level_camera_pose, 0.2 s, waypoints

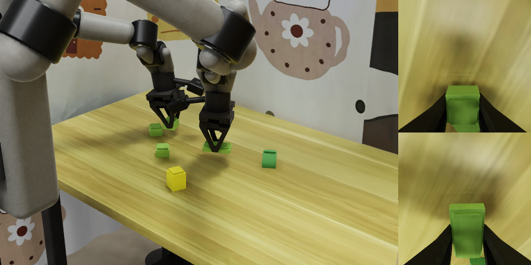R 39 633 1293, -2 100 0, 21 1 98, 31. L -69 646 1448, 16 99 -6, -35 0 -94, 31. Camera 685, 0 42 91, 100 0 0
R510658573498600500521501598031 L483661612516599494465500406031

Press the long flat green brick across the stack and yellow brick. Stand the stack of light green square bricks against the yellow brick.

R513657568499600499517501599000 L482659611516598493456501410000
